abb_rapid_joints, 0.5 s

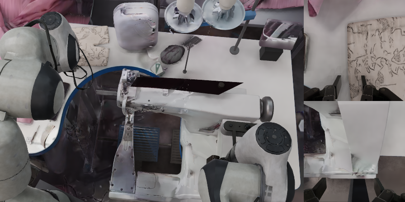R joints 17 -30 4 -155 3 124 -1, 337 -168 235, 0 0 -100, 33 -94 0, 87. L joints 4 26 14 -129 -19 161 -77, 536 508 28, 13 6 -99, 93 34 15, 40. Camera 91 -32 1200, 33 15 -93, 42 -91 0
T_ROB_R: MoveAbsJ [17.1,-29.9,4.4,-154.8,3.1,124.2,-0.7], vmax, fine, tool0;
T_ROB_R: g_MoveTo 87.5;
T_ROB_L: MoveAbsJ [4.4,26.4,14.0,-128.5,-18.5,161.3,-76.6], vmax, fine, tool0;
T_ROB_L: g_MoveTo 40.1;

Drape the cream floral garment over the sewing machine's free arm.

T_ROB_R: g_MoveTo 87.8;
T_ROB_L: MoveAbsJ [5.2,27.6,13.0,-128.2,-20.4,163.2,-76.0], vmax, fine, tool0;
T_ROB_L: g_MoveTo 40.4;
